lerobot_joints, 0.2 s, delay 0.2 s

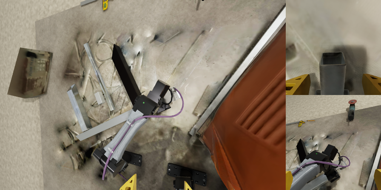R joints 16 68 111 -70 7 15, 267 -126 468, 89 12 -44, 4 -98 -18, 93. L joints -27 130 105 -61 4 33, 396 -38 28, 2 -9 -100, -87 -49 3, 55. Camera 457 -170 696, -6 36 -93, 5 -93 -36
{"right_j1.pos": 15.9, "right_j2.pos": 68.0, "right_j3.pos": 111.1, "right_j4.pos": -69.6, "right_j5.pos": 7.2, "right_j6.pos": 15.1, "right_grip.pos": 100, "left_j1.pos": -26.9, "left_j2.pos": 130.4, "left_j3.pos": 104.5, "left_j4.pos": -60.5, "left_j5.pos": 4.4, "left_j6.pos": 32.9, "left_grip.pos": 59}

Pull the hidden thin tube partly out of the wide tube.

{"right_j1.pos": 15.9, "right_j2.pos": 68.0, "right_j3.pos": 111.1, "right_j4.pos": -69.6, "right_j5.pos": 7.2, "right_j6.pos": 15.1, "right_grip.pos": 100, "left_j1.pos": -27.2, "left_j2.pos": 130.6, "left_j3.pos": 100.8, "left_j4.pos": -53.9, "left_j5.pos": 4.5, "left_j6.pos": 32.8, "left_grip.pos": 56}
